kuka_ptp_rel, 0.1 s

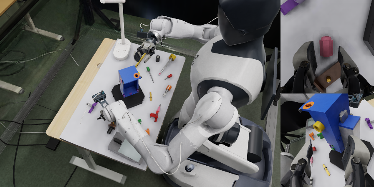R joints -67 -48 67 -104 -1 -38 55, 408 -50 248, 12 98 -18, 94 -17 -30, 54. L joints 59 -52 -47 -87 41 -9 -58, 509 201 34, 41 -31 -86, -60 -80 0, 38. Camera 110 743 1244, 19 -51 -84, -94 -35 0

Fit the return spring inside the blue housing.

R: PTP_REL {A1 0.78, A2 0.13, A3 -0.76, A4 -0.24, A5 0.62, A6 -0.37, A7 0.92}
R: GRIP(53.6)
L: PTP_REL {A1 0.07, A2 0.49, A3 -0.32, A4 -0.56, A5 -0.19, A6 0.05, A7 -0.18}
L: GRIP(39.4)
